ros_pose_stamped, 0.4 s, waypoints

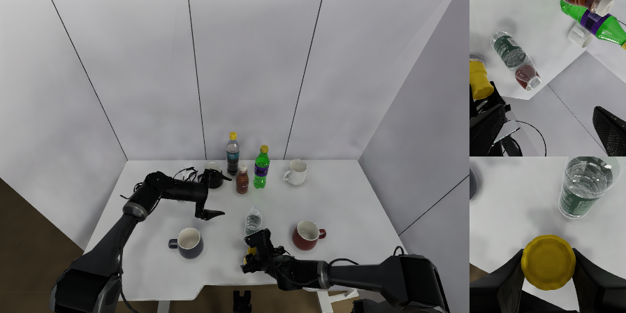R 200 -30 80, 52 24 -82, 41 -91 -1, 48. L 316 72 252, 21 -82 -53, 74 -22 64, 99. Camera -96 57 845, 70 -3 -71, -3 -100 1
right_pose: {position: {x: 0.1998, y: -0.0304, z: 0.0800}, orientation: {x: -0.933, y: -0.197, z: -0.294, w: 0.069}}
right_gripper: {position: 0.0476}
left_pose: {position: {x: 0.3160, y: 0.0717, z: 0.2517}, orientation: {x: 0.772, y: 0.408, z: -0.114, w: 0.474}}
left_gripper: {position: 0.0990}

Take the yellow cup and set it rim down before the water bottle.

right_pose: {position: {x: 0.1988, y: -0.0310, z: 0.0724}, orientation: {x: -0.933, y: -0.199, z: -0.293, w: 0.066}}
right_gripper: {position: 0.0448}
left_pose: {position: {x: 0.3161, y: 0.0717, z: 0.2515}, orientation: {x: 0.772, y: 0.408, z: -0.114, w: 0.474}}
left_gripper: {position: 0.0997}
